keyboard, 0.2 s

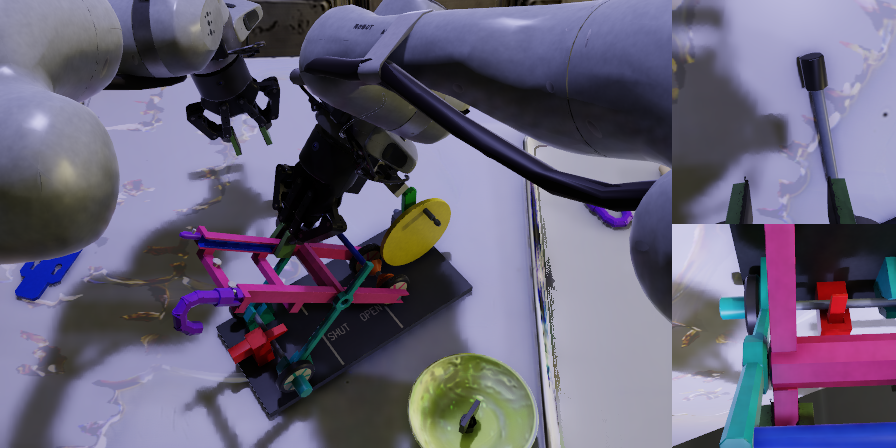R -133 691 527, -55 75 -37, 55 0 -84, 12. L -195 711 745, 13 99 3, 97 -14 21, 42. Camera 846, -7 78 63, 100 9 0

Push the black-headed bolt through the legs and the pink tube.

R> x12 L> d16 f29 w16 q6 j2 x1
